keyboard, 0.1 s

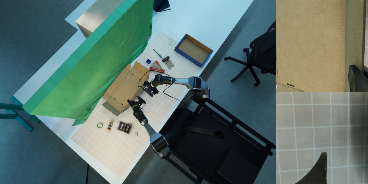R 95 1104 250, -25 96 -14, -77 -11 63, 76. L -41 1136 151, -22 84 49, 71 49 -51, 2. Camera 1218, 0 98 21, 100 0 0

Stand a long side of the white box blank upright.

L> d14 s6 k1 l2 x2
